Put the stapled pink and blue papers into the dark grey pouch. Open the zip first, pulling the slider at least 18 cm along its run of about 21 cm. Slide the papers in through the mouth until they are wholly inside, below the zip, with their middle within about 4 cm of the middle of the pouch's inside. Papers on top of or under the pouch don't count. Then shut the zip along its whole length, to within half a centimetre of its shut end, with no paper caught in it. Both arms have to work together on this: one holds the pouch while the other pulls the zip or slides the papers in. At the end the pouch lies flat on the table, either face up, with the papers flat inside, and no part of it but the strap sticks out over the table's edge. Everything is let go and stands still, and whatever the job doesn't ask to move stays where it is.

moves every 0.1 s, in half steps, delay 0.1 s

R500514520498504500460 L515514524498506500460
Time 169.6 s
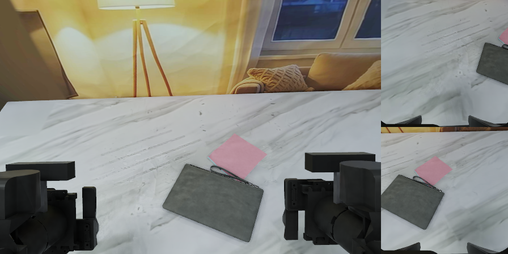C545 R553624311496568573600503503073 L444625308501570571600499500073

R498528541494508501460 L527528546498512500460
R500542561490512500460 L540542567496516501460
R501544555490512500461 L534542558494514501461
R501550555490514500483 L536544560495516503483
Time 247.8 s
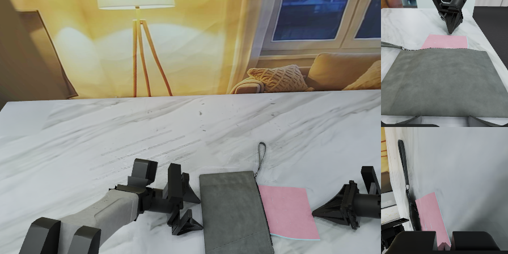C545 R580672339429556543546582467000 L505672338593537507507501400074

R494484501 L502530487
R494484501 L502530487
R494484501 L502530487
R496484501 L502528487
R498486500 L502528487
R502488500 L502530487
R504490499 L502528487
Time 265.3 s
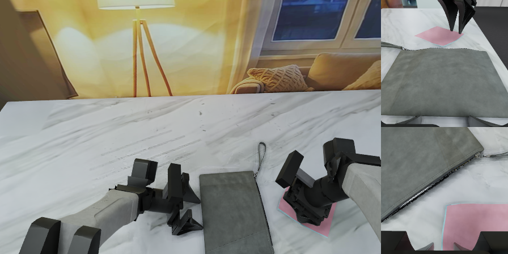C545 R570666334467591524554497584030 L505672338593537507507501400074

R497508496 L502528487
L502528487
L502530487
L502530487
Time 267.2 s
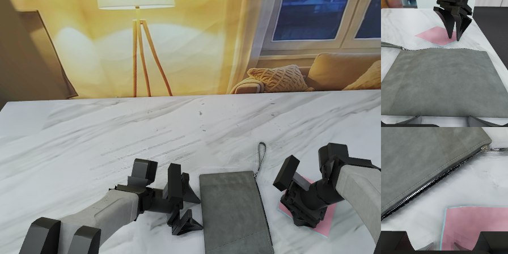C545 R570673335466591522554500584030 L505672338593537507507501400074

R498526502 L502528487
R498524500 L502528487
R498522500 L502528487
R498522500 L502528487
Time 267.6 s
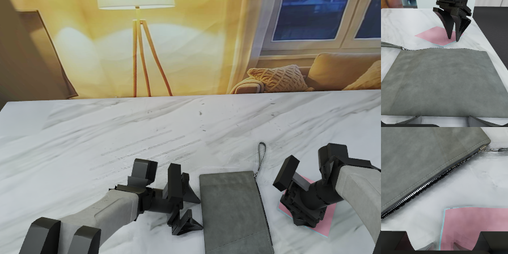C545 R570673335466591522554500584030 L505672338593537507507501400074

R498522500 L502528487
R498522500 L502528487
R498522500 L502528487
R498522498 L502528487
R498520498 L502528487
R498520498 L502528487
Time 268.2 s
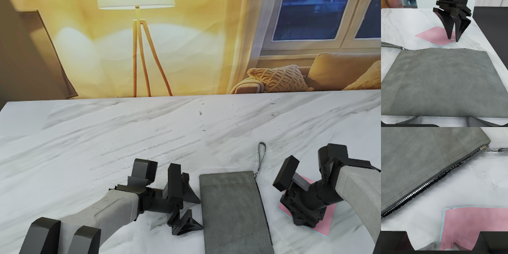C545 R570674336466591523554499584030 L505672338593537507507501400074

R498520498 L502528487
R498520498 L502528487
R498520498 L502530487
R498520498500500500469 L502530487
R498520498500500500469 L502528487
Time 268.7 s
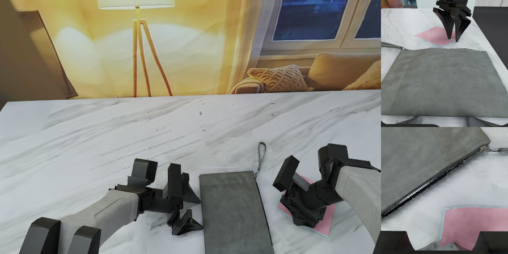C545 R570673336466591523554498584024 L505672338593537507507501400074

R496522489496500501483 L502528487
R498522490496502499490 L502530487
R498520490496502499490 L502528487
R498520490496502499490 L502530487
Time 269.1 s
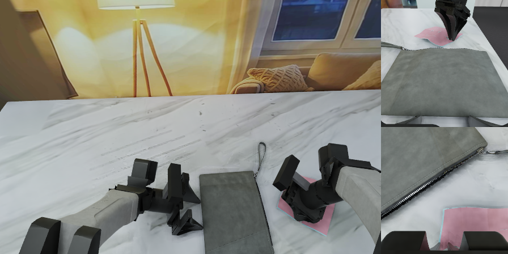C545 R569674337466591524554498584010 L505672338593537507507501400074

R498520490 L502528487
R498520490 L502528487
R498520490 L502530487
R498520490 L502528487
R498512490 L502530487
R500502492 L502528487
R500492492 L502528487
R500484492 L502528487
R498478492 L502530487
R498472492 L502530487
R492472489 L502530487
R487472488 L502528487
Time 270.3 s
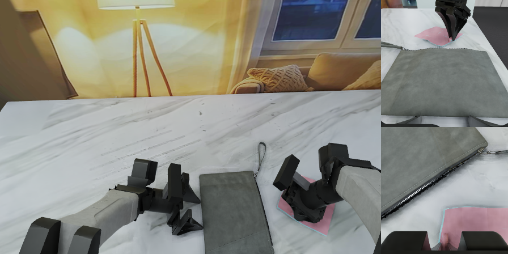C545 R569673336465591524554499584008 L505672338593537507507501400074

R485474489 L502528487
R485474487 L502530487
R484476483 L502528487
R484476481497506496492 L502528487
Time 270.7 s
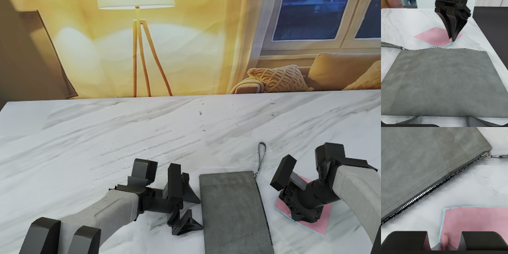C545 R567673336465591523552499585008 L505672338593537507507501400074

R486476480497506496492 L502528487
R490476482497506496492 L502530487
R495476485499506496492 L502528487
R499476486499506496492 L502528487
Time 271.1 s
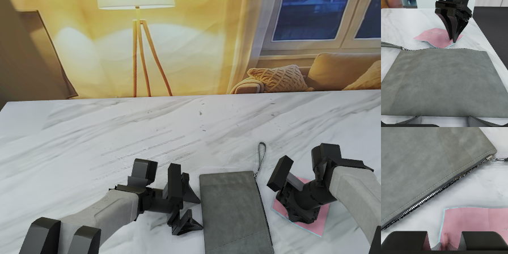C545 R566673336465591522552500585008 L505672338593537507507501400074

R499474486499506496492 L502530487
R499474486499506496492 L502528487
R499474486499506496492 L502528487
R499474486499506496492 L502530487
R499474486499506496492 L502528487
R499474486499506496492 L502528487
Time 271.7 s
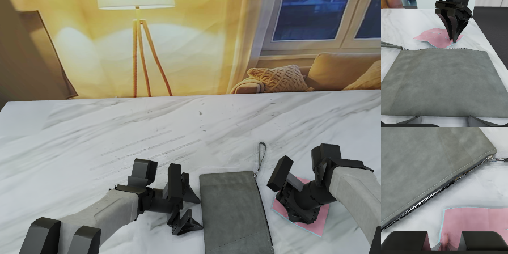C545 R565673335465591522553500585008 L505672338593537507507501400074

R502476487499504496492 L502530487
R505478495 L502530487
R507484496 L502528487
R508488498 L502528487
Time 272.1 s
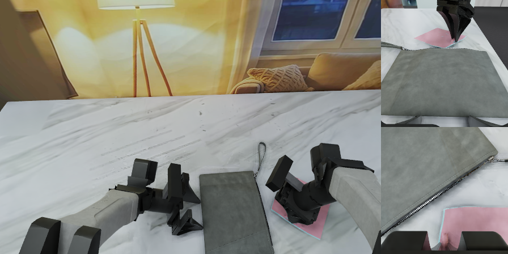C545 R564672334465591522554500584008 L505672338593537507507501400074

R508490498 L502530487
R508490498 L502530487
R508490498 L502528487
R508490498 L502528487
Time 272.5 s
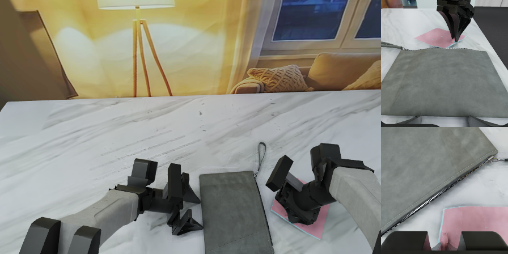C545 R564672334465591522554500584008 L505672338593537507507501400074

R508490498 L502528487
R508490498 L502530487
R508490498 L502528487
R506490499 L502530487
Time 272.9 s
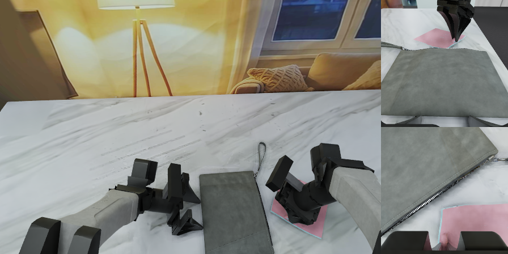C545 R565672334466591522554500584007 L505672338593537507507501400074

R506490501 L502528487
R504492501 L502530487
R505496503 L502528487
R503496504 L502530487
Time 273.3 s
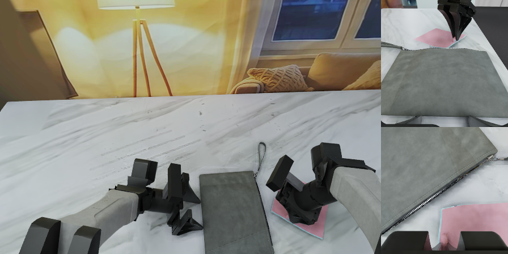C545 R565671333466592522554500584007 L505672338593537507507501400074

R503496504 L502528487
R503496504 L502528487
R503496504 L502528487
R503496504 L502528487
R503496504 L502530487
R503496504 L502528487
R503496504 L502528487
R503496504 L502528487
R501496504 L502528487
R501496504 L502530487
R501496504 L502530487
R489496504 L502528487
R479496506502494500493 L502528487
R466496505502490500493 L502528487
R452498505502488500493 L502528487
R445498501500486500493 L502530487
R444500495500486500493 L502528487
R462500491500486500493 L502528487
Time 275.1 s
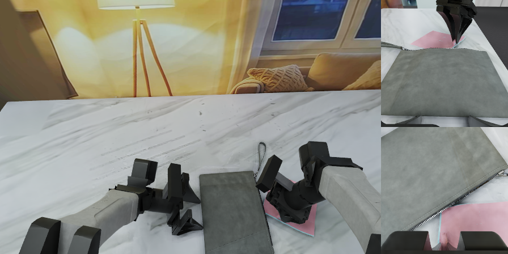C545 R558670334465592520549499587007 L505672338593537507507501400074

R476502484500486500493 L502528487
R490506480498486500493 L502530487
R491510477498482500493 L502530487
R492512471498480500493 L502528487
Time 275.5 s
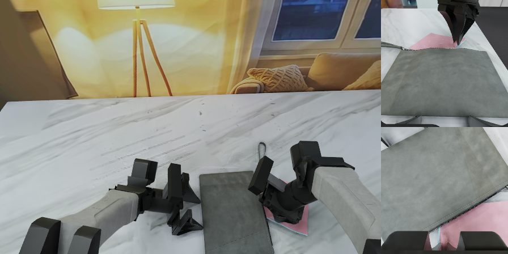C545 R554669332465592519543498590007 L505672338593537507507501400074

R493512465498480502493 L502528487
R494512458498480502493 L502530487
R494508460499480504493 L502530487
R492510461499480504493 L502528487
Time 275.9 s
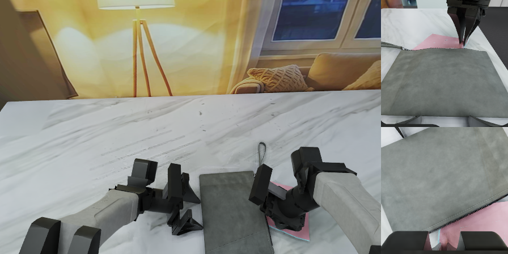C545 R554669328464592516537498593007 L505672338593537507507501400074

R491510463499482506493 L502528487
R492510471499486506493 L502530487
R491510475499488506493 L502530487
R492508479500490508493 L502528487
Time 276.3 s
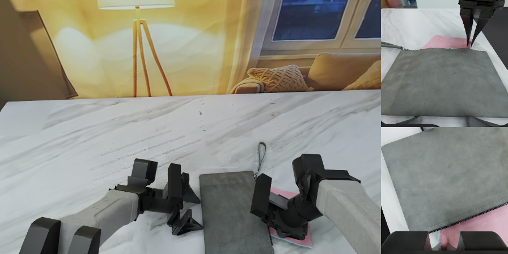C545 R554670323464593513530498595007 L505672338593537507507501400074

R493510475500492508493 L502528487
R492508481500492508493 L502528487
R492508491500488508493 L502528487
R490508500500482508493 L502530487
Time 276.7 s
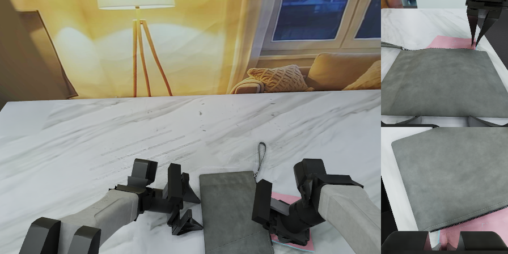C545 R554670320464593512527498596007 L505672338593537507507501400074

R490510502500478508493 L502530487
R491510506498476509493 L502528487
R489510515498468509493 L502528487
R487514517498462509493 L502528487
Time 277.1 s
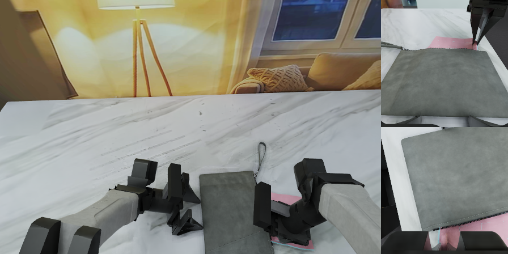C545 R554668320463593509518497598007 L505672338593537507507501400074

R488526511494470509493 L502530487
R487534498492480510493 L502530487
R489534494490488510493 L502528487
R489530496492492510493 L502528487
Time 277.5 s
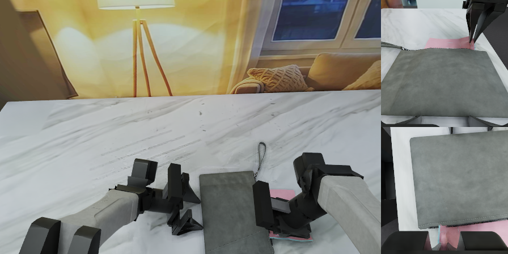C545 R554667322462592506505496600007 L505672338593537507507501400074

R489530498492496510493 L502528487
R490530502492496510493 L502530487
R490530502492498510493 L502530487
R490530502494498509493 L502528487
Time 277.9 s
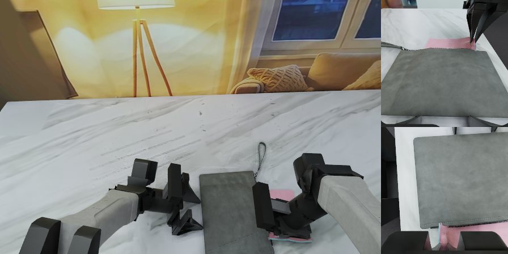C545 R554667321462592505504496600007 L505672338593537507507501400074

R490530502494498509493 L502528487
R490530502494498509493 L502528487
R490530502494498509493 L502528487
R490530502494498509493 L502528487
R490530502494498509493 L502528487
R493526504493498507493 L502530487
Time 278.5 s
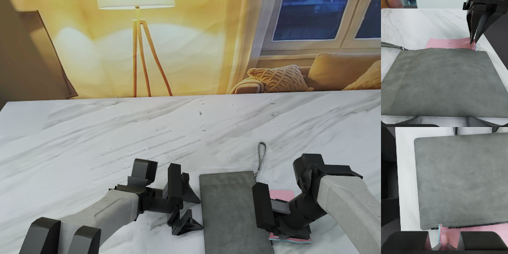C545 R554668321461592504504497600007 L505672338593537507507501400074

R495516505 L502530487
R495502507 L502530487
R495498507 L502528487
R495498507 L502528487
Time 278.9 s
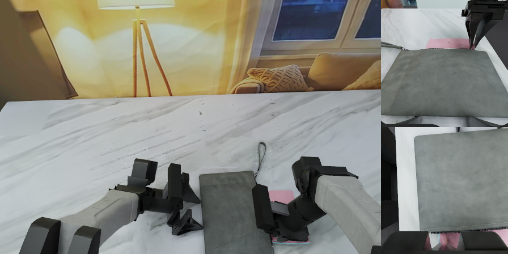C545 R553671321459591501504500600007 L505672338593537507507501400074

R495498505 L502530487
R495498505 L502528487
R497498505 L502528487
R497498505 L502528487
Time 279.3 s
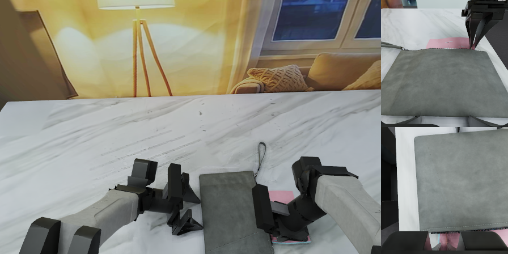C545 R553671321459591501504500600007 L505672338593537507507501400074

R497498505 L502528487
R497498505 L502528487
R497498505 L502528487
R497498505 L502530487
R497498505 L502530487
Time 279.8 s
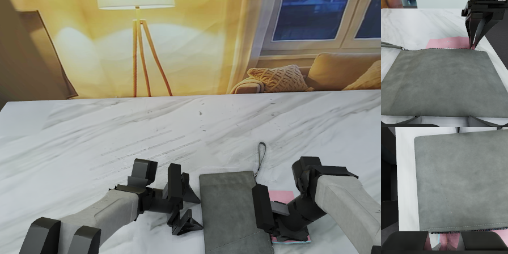C545 R553671321459591501503500600007 L505672338593537507507501400074

R497500505 L502528487
L502528487
L502528487
L502530487
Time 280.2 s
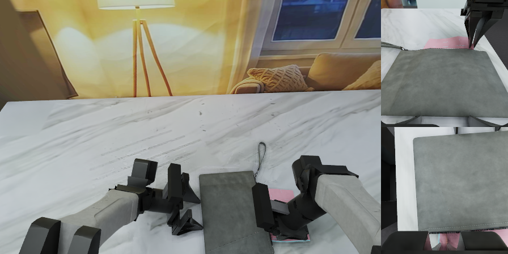C545 R553671322459591502503500600007 L505672338593537507507501400074

L502528487
L502528487
L502528487
L502530487
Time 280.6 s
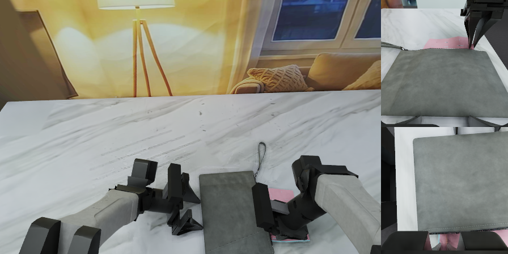C545 R553671322458591502503500600007 L505672338593537507507501400074

L502528487
L502528487
L502530487
L502528487
